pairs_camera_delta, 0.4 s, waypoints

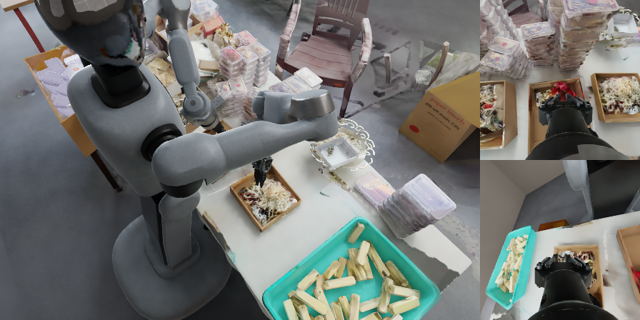R 71 89 1202, -7 95 30, -55 -28 78, 22. L -48 -89 1371, 35 33 88, 54 69 -47, 18. Camera 1220, 1 -54 -84

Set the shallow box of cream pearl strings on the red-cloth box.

R: position x=+45 y=+108 z=-8 rotation rx=+21.9 ry=-11.0 rz=+7.4 grip=+1 | L: position x=+109 y=+95 z=-52 rotation rx=-1.9 ry=-5.4 rz=+2.3 grip=+1
